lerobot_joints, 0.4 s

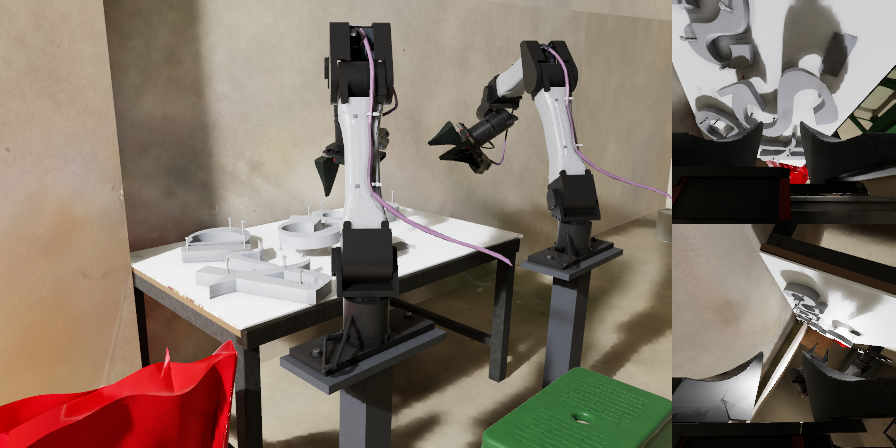R joints -35 122 99 -59 -56 65, 430 -399 154, 54 63 -56, -83 29 -47, 59. L joints -40 120 112 -69 3 36, 337 25 120, 13 -18 -98, -97 -25 -8, 58. Camera -538 835 378, 71 -65 -26, -67 -74 0
{"right_j1.pos": -35.0, "right_j2.pos": 122.0, "right_j3.pos": 98.7, "right_j4.pos": -58.7, "right_j5.pos": -55.5, "right_j6.pos": 64.8, "right_grip.pos": 68, "left_j1.pos": -39.5, "left_j2.pos": 120.3, "left_j3.pos": 111.5, "left_j4.pos": -69.0, "left_j5.pos": 3.4, "left_j6.pos": 36.0, "left_grip.pos": 67}

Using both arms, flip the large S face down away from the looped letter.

{"right_j1.pos": -35.0, "right_j2.pos": 122.0, "right_j3.pos": 98.7, "right_j4.pos": -58.7, "right_j5.pos": -55.5, "right_j6.pos": 64.8, "right_grip.pos": 67, "left_j1.pos": -39.4, "left_j2.pos": 121.9, "left_j3.pos": 111.3, "left_j4.pos": -69.8, "left_j5.pos": 2.0, "left_j6.pos": 36.4, "left_grip.pos": 67}
